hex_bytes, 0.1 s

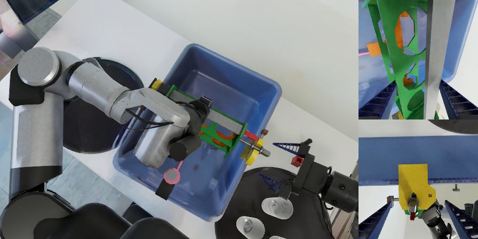R 266 765 94, -80 37 47, -50 1 -87, 101. L 69 727 212, 33 86 38, 43 -50 76, 73. Camera 935, 0 96 27, 100 0 0

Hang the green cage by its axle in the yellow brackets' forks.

80080080080080080003E8027F0814800800800AF7
